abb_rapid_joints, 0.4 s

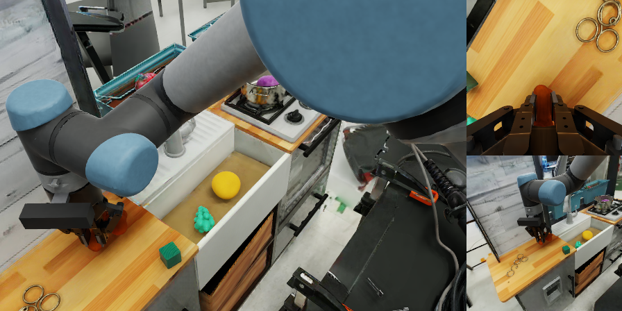R joints -170 -34 80 -136 -90 238, 691 252 58, 0 0 -100, 75 66 0, 16. Camera 241 406 660, 46 -54 -70, -76 -65 0
MoveAbsJ [-170.5,-34.0,79.9,-135.8,-90.0,238.0], vmax, fine, tool0;
g_MoveTo 15.8;

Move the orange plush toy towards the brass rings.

MoveAbsJ [-167.1,-33.1,78.3,-135.2,-90.0,229.0], vmax, fine, tool0;
g_MoveTo 0.2;
